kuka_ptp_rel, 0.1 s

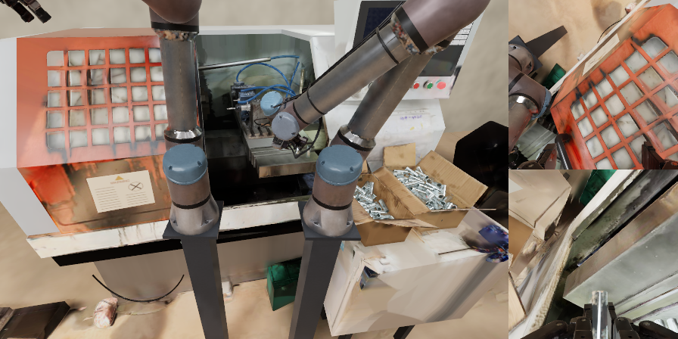R joints -27 -73 -152 -56 52 104, 359 -160 248, 48 -42 -77, 61 79 -5, 18. L joints 17 -85 -62 -146 72 144, 121 545 713, 41 -26 -87, 53 85 0, 88. Camera -564 13 732, 84 1 -55, 1 -100 0

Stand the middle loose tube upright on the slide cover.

R: PTP_REL {A1 0.99, A2 -5.73, A3 0.35, A4 -0.80, A5 -3.08, A6 5.53}
R: GRIP(0.0)
